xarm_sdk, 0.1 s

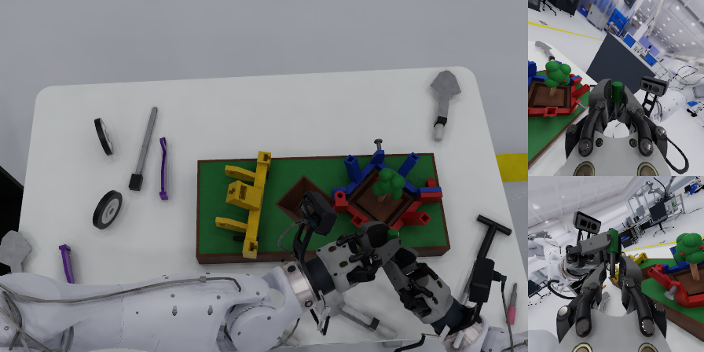R 332 -141 203, 68 65 34, 72 -49 -50, 19. L 356 -137 238, 39 -92 9, -76 -26 59, 16. Camera 139 72 1019, 39 -2 -92, -6 -100 0
right.set_servo_cartesian([331.6, -140.9, 203.1, -56.0, -53.0, -74.4])
right.set_gripper_position(147)
left.set_servo_cartesian([355.6, -136.9, 238.3, 81.1, -53.2, 30.1])
left.set_gripper_position(124)

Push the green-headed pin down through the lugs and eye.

right.set_servo_cartesian([331.6, -140.9, 203.1, -56.0, -53.0, -74.6])
right.set_gripper_position(0)
left.set_servo_cartesian([355.6, -136.8, 238.2, 81.0, -53.2, 30.1])
left.set_gripper_position(0)
